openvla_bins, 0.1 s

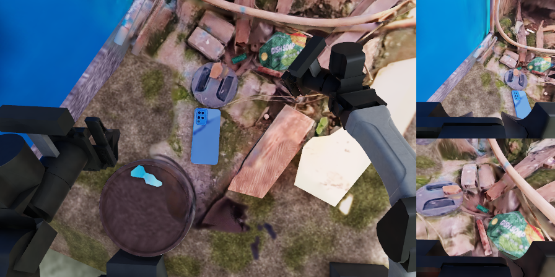R 231 -179 710, -54 -47 69, 62 -79 -5, 50. L -206 -8 483, 12 -70 70, 99 6 -11, 55. Camera 760, -9 1 -100

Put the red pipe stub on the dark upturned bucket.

128 128 127 128 128 128 170 127 125 127 129 129 131 190
